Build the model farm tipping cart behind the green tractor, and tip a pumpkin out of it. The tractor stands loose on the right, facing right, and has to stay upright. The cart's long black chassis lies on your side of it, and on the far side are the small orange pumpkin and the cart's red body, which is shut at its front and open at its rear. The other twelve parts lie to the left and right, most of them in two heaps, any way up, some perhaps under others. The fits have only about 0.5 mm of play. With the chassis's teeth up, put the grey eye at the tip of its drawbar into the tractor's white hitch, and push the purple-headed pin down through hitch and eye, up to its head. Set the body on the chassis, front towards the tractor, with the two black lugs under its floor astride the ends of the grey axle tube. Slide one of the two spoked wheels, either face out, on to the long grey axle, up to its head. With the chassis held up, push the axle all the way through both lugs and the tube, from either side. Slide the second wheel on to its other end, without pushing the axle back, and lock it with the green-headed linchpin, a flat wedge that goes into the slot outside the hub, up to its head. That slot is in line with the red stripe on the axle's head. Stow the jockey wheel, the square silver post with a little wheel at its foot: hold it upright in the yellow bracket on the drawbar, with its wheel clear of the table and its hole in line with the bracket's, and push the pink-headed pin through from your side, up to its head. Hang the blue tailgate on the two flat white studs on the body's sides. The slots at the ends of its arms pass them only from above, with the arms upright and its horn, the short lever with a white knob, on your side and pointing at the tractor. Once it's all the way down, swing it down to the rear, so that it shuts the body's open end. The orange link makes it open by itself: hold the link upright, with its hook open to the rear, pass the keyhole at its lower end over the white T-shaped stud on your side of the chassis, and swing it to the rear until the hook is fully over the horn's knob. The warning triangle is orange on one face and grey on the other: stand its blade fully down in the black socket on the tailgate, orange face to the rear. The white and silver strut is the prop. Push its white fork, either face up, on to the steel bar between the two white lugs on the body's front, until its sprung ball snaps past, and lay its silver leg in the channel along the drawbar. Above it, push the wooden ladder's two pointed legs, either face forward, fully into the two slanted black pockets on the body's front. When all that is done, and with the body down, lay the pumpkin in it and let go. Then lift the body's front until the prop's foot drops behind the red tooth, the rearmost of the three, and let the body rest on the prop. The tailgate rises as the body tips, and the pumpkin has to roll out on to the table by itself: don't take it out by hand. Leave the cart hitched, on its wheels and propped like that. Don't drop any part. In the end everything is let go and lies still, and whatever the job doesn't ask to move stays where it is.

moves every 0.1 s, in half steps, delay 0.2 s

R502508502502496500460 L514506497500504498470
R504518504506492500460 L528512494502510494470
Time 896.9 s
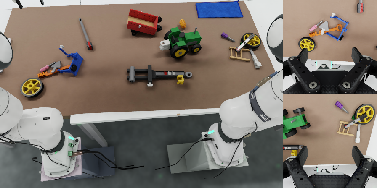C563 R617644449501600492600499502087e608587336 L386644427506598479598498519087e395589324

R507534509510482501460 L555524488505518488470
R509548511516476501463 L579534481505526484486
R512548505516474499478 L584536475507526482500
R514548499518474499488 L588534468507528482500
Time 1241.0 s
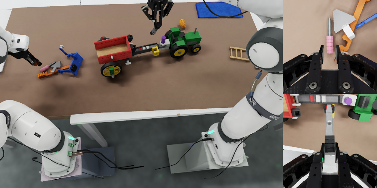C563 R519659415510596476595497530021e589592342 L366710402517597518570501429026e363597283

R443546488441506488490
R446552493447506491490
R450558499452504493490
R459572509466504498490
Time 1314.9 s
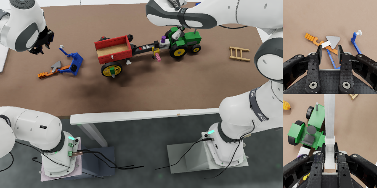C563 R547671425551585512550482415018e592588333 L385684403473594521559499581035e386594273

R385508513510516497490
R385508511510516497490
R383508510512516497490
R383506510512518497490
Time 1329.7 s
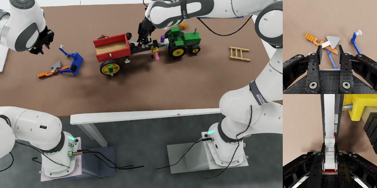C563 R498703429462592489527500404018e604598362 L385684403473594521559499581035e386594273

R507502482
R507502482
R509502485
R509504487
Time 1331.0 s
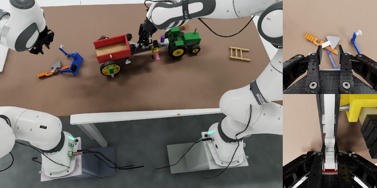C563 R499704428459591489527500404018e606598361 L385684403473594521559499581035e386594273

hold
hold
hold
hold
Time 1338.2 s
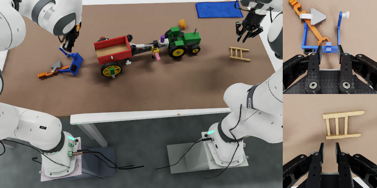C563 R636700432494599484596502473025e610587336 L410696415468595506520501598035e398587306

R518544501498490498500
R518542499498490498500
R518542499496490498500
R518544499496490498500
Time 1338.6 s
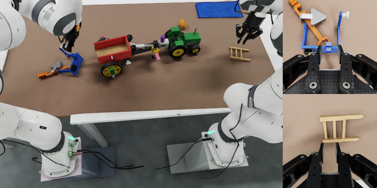C563 R638704432495599484597501476025e612588338 L410696415468595506520501598035e398587306

R518544499496490498500
R518546501496490498500
R516542499496490500500
R514536501498492500500
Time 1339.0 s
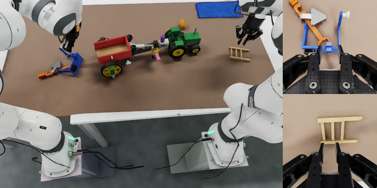C563 R640706432496599484598500478025e613588339 L410696415468595505520501598035e398587306

R512532501498492500500
R510528501498494498500
R508528499496494498500
R508528499496494498500
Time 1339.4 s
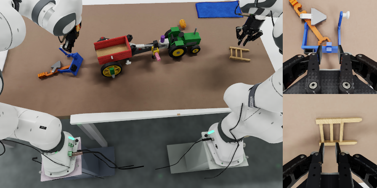C563 R640707432496599484598501479025e614588340 L410696415468595505520501598035e398587306

R506526500
R502520502
R500512502
hold
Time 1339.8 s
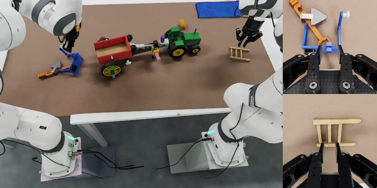C563 R642711432497598483598500482025e616589341 L410696415468595505520501598035e398587306

R500494502
R500492502
R500490502
R500492502
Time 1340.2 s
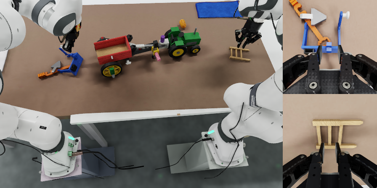C563 R642712432497598482598500482025e617589342 L410696415468595505520501598035e398587306

R500492502
R498494500
R498496498
R500496496
R500496494
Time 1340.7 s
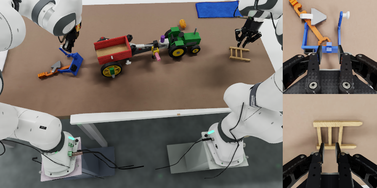C563 R641711433497598483598500482025e617589342 L410696415468595505520501598035e398587306

R500496494
R500496494
R500496494 L500506502
R500496494 L498512502
R500498496 L496526502502502500500
L494538502
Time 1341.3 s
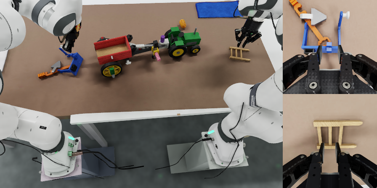C563 R641711432497598483598500482025e617589341 L410696415468595505520501598035e398587306

L494548504
L492550505
L491544509
L491542513
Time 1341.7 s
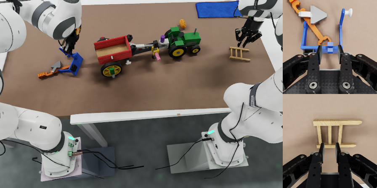C563 R641711432497598482598499482025e617589341 L410701413470595506521500598035e398587306

L493538518
L495538518
L495530520
L495530520
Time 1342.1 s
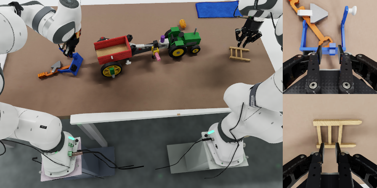C563 R642711432497598482598499481025e617589341 L409705413470595507521500598035e398587307

L495530520
L495528518
L495530518
L493528518
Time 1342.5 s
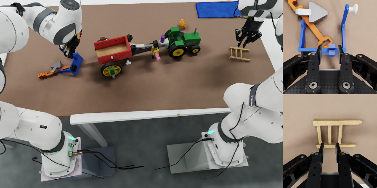C563 R641711432497598482598499481025e617589341 L409707413470595506521500598035e398587308

L493524518
L495522518
L495518518
L495516518
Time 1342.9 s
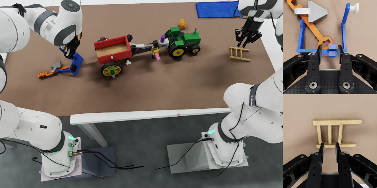C563 R641711432497598482598499482025e617589341 L409709413470595506521500598035e399587309

L495516518
L495516518
L497516516
L499512514
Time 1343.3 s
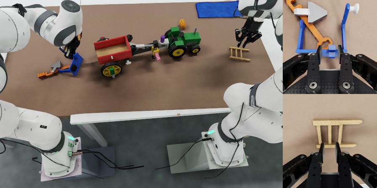C563 R641711432497598482598499482025e617589341 L408709413469595507521500598035e399587310

L501504512
L503496510
L504492506
L502492502
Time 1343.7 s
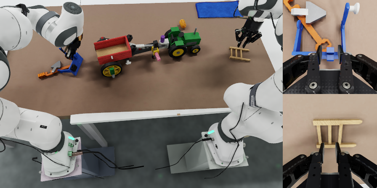C563 R641711432497598482598499481025e617589341 L408712415468595506521500598035e399587313

L500494496
L500496494
L501498492
L501498492
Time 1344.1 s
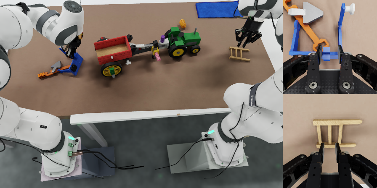C563 R641711432497598482598499481025e617589341 L408711416469595507521500598035e399587314

L500498494
L500498496
L500496496
L500496498
L500496498
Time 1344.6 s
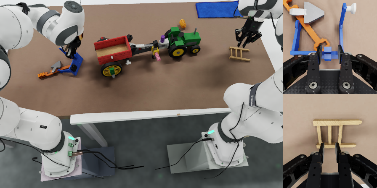C563 R641711432497598482598499481025e617589341 L408711415468595506521500598035e399587314

hold
hold
hold
hold
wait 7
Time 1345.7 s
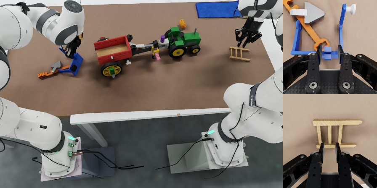C563 R641711432497598482598499481025e617589341 L408710416468595507521500598035e399587313

L500502498500500500464
L500502498500500500464
L500502498500500500466
L500502498500500500481
L500502498500500500485
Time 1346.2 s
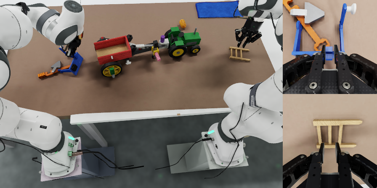C563 R641711432497598482598499481025e617589341 L408710415468595507521500598017e399587313

L500502498500500500485
L500502498500500500485
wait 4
L500494498
L500486498
L500464498
L500444498
L502424500500504500490
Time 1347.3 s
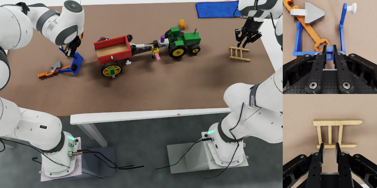C563 R641711432497598482598500481025e617589341 L408710415468594506521500598015e399587312

L506412504498506500490
L512412505492518501490
L520420505486528501490
L528430506478538503490
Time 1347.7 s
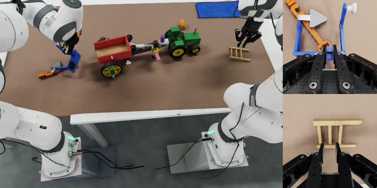C563 R641711432497598482598500481025e617589341 L407702414465593507521500598015e398587308

L532438506474544504490
L536442506472546506490
L538444506470548506490
L538444508468548506490
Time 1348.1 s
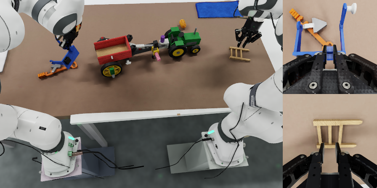C563 R641711432497598482598500481025e617589341 L409691414461592506539511591015e397587304

L537444510468548506490
L537446512466548506490
L537448512464548506490
L537452514464548506490
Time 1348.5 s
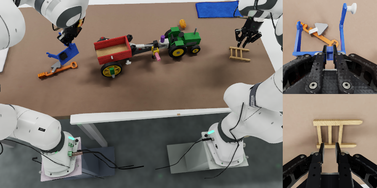C563 R641711432497598482598500482025e617589341 L411684413457590503556523580015e397587304

L539454517462548506490
L539458519464546504490
L539460521464544504490
L537466522466540504490
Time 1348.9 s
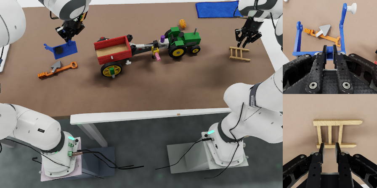C563 R641711432497598482598500482025e617589341 L414674411452588500572539558015e398587305

L533472522470534502490
L531478522474528502490
L527484522478524501490
L525488520480520501490
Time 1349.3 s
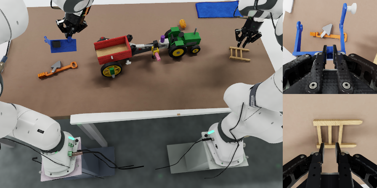C563 R641711432497598482598500482025e617589341 L417669412450586498578547541015e399587307

L521490519482516501490
L519494519486512499490
L517498521488510499490
L517500521490508499490
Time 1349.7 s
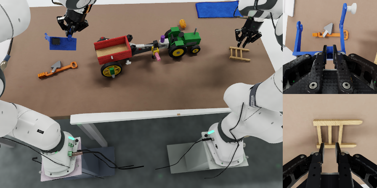C563 R641711432497598482598500482025e617589341 L418667412449586496580549534015e400587309

L517502519490506499490
L517502519492506499490
L517502519492506497490
L515502519494506498490
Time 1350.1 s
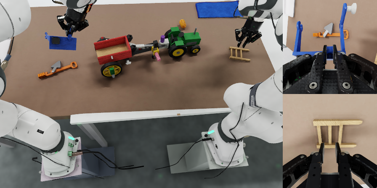C563 R641711432497598482598500482025e617589341 L418667412448586496580550532015e400587310

L511502513494502498490
L506500506
hold
hold
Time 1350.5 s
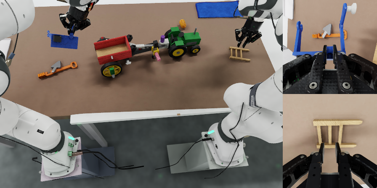C563 R641711432497598482598500482025e617589341 L420667415448585495581551529015e402587313

L500498494
L498500494
L496500494
L496500496
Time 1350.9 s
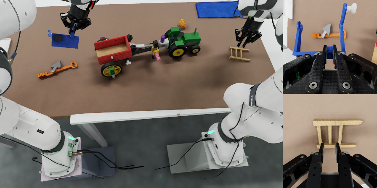C563 R641711432497598482598500482025e617589341 L421667415449586494581551529015e402587314

L496498496
L498498496
L498498496
L498498496
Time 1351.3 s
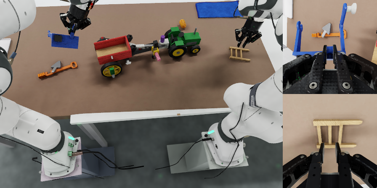C563 R641711432497598482598500482025e617589341 L420667415449586494581550529015e402587314

L504498494498506500490
L510498495494510502490
L522500493486520503490
L534500494480528505490
L546498497474534506490
L556498502469538508490
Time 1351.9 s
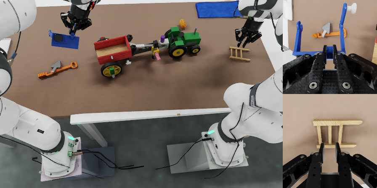C563 R641711432497598482598500482025e617589341 L422667413448585494583552519015e403587314

L564500508465538508490
L567504512463540510490
L567506516461538510490
L567508518461538510490
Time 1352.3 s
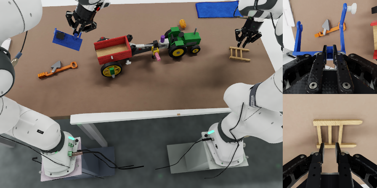C563 R641711432497598482598500482025e617589341 L429665411445583492583555494015e405588317

L567506518461538508490
L565504518463538508490
L565502518463538508490
L565502516463538508490
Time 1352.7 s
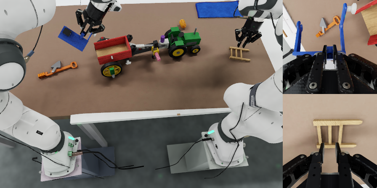C563 R641711432497598482598500482025e617589341 L436665410442580489579553470015e409590323

L565502516461538510490
L563504518461538510490
L563504520461536510490
L563504524463536510490
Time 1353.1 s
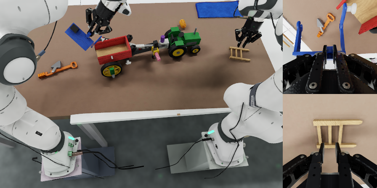C563 R641711432497598482598500482025e617589341 L445664409439578485570545445015e414592329

L563504524463536510490
L562504526463536510490
L562502526463536510490
L562502526463536510490
